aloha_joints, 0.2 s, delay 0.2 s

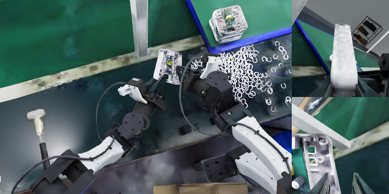R joints 13 62 27 9 -7 44, 334 -210 154, 84 32 -44, -5 -75 -66, 27. L joints -60 113 54 62 -18 -39, 314 -127 189, 74 -67 4, -53 -55 64, 22. Camera 56 -10 1047, 24 -7 -97, -27 -96 0
[-1.044, 1.981, 0.943, 1.081, -0.309, -0.685, 0.22, 0.229, 1.087, 0.471, 0.158, -0.122, 0.763, 0.27]

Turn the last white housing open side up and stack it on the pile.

[-1.044, 1.981, 0.943, 1.079, -0.309, -0.685, 0.00, 0.230, 1.087, 0.471, 0.160, -0.120, 0.764, 0.00]
